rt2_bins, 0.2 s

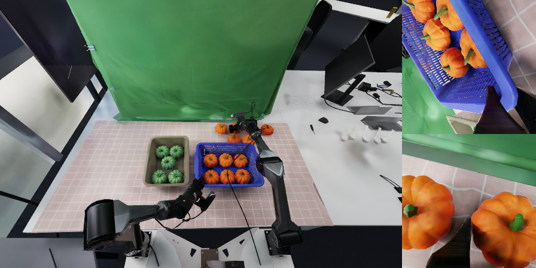R 639 -212 29, 56 11 -82, 24 -97 4, 83. L 224 44 90, 66 -28 -70, -51 51 -69, 26. Camera -68 57 852, 62 -3 -78, -1 -100 3

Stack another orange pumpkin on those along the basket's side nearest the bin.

0 128 128 128 129 129 128 71 128 126 129 128 128 127 215
